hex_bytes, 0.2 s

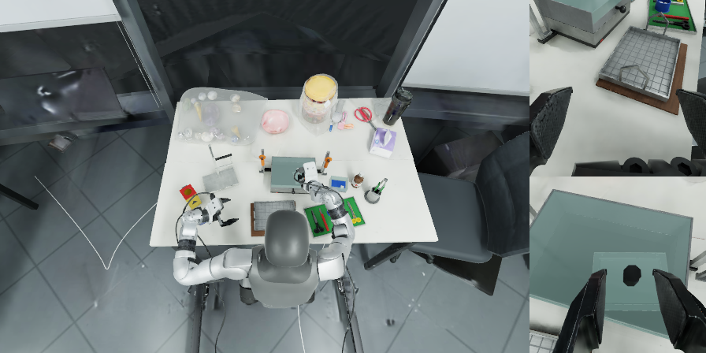R 158 1040 570, -18 60 78, 98 0 22, 37. L -138 1045 414, 83 42 38, 41 0 -91, 84. Camera 1160, -1 88 48, 100 1 0

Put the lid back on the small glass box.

7E67FA84880080080094A800800800800800800009
